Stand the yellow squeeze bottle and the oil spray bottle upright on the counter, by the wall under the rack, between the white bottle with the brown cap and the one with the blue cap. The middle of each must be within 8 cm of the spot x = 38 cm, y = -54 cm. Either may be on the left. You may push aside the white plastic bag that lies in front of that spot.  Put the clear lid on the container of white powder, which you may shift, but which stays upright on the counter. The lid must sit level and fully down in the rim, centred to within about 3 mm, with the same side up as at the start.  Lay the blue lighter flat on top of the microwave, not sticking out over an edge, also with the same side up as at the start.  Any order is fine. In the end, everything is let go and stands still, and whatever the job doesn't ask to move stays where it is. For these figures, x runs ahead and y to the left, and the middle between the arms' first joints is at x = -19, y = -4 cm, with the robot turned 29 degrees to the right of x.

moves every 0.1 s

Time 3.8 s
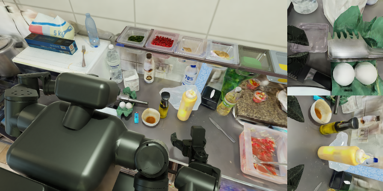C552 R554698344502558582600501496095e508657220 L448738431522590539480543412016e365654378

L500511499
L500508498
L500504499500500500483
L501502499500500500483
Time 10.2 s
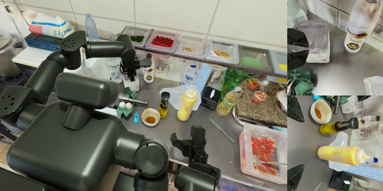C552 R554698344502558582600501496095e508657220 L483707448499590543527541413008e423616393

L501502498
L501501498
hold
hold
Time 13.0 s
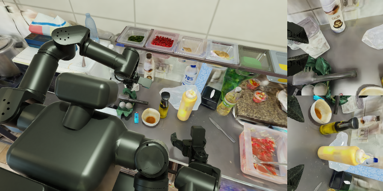C552 R554698344502558582600501496094e508657220 L485702428505585552460549423027e423602390

L503501472505527512500
L501501473505527513500
L502501472505527513500
L501501472506526512500e509487492
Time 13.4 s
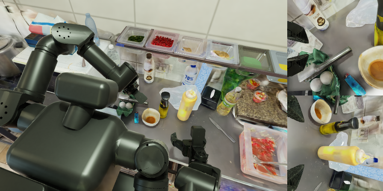C552 R554698344502558582600501496094e508657220 L487702417512583555427545449028e426594386

L501503472505524511505e508494494
L500507470503522511505
L501508472503519510505
L500509473504516508500e505515504
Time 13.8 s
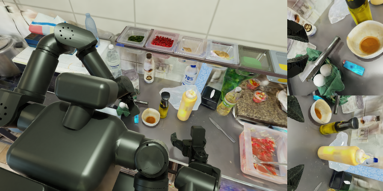C552 R554698344502558582600501496094e508657220 L488704407517581556410536476033e429593385

L499514471502514507500
L499517468501513507500
L498517473501510506500
L496519474500508505500
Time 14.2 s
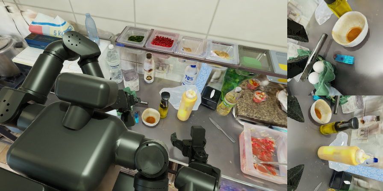C552 R554698344502558582600501496094e508657220 L489708396521580556405530493034e430604388

L496517479500506504500
L496517480499505503500
L497516482500504503500
L497516483500504503500
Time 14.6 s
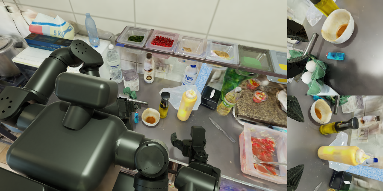C552 R554698344502558582600501496094e508657220 L489713389522581555404527500034e430615390

L495520482500503503500
L497518482500503503500
L495521481500503503500
L497520481500503502500
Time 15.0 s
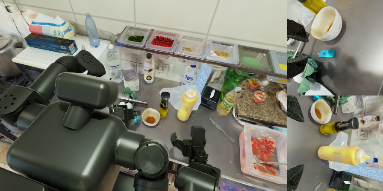C552 R554698344502558582600501496094e508657220 L488719382523581554403525505034e429627390

L496522481500502503500
L498520481e495536495
L498518483500502502500
L497516486
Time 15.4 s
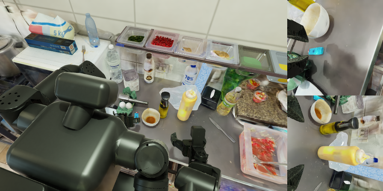C552 R554698344502558582600501496094e508657220 L488726375523581554403523507034e428639388

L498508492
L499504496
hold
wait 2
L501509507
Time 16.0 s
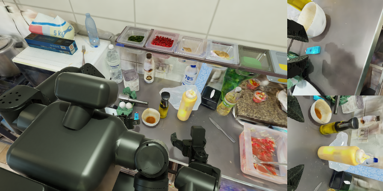C552 R554698344502558582600501496094e508657220 L488727374523581554403522508034e427643387

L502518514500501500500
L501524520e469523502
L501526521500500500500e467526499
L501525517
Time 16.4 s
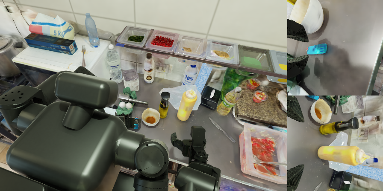C552 R554698344502558582600501496094e508657220 L489737381524581554403522510034e419649388

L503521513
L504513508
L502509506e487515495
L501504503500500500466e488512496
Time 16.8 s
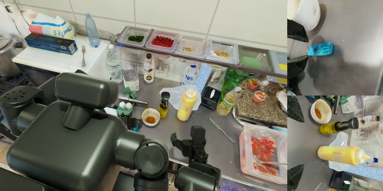C552 R554698344502558582600501496094e508657220 L491741384524581554403522510029e416654386

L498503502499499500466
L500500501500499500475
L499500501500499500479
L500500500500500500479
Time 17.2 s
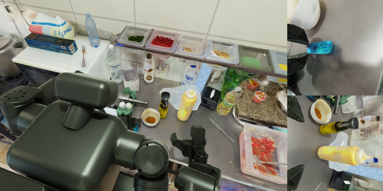C552 R554698344502558582600501496094e508657220 L490742384524581554403522509021e414655386

L500500500500500500479
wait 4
L500500500500500500519
L500500500500500500519
L500500500500500500517
L500500500500500500508
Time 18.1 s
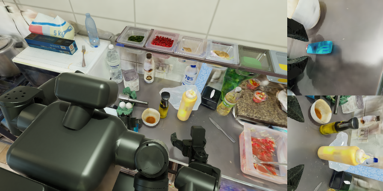C552 R554698344502558582600501496094e508657220 L490742384524581554403522509038e414655386

hold
hold
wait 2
L500496491497500503500
L499493481494499506500
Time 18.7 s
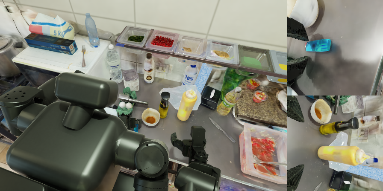C552 R554698344502558582600501496094e508657220 L489742382520584551402519507039e415655386

L504493475494500505500
L504498474494500505500e505511493
L502504482496500504500e499515492
L502507492
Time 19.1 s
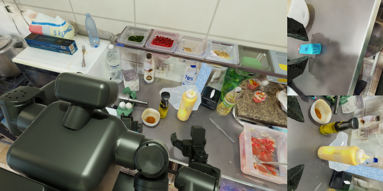C552 R554698344502558582600501496094e508657220 L490741373514588546401513506039e417657384

L500505499499499500460
L501501500500500500460
L500500501500500500470
L500500501500500500474
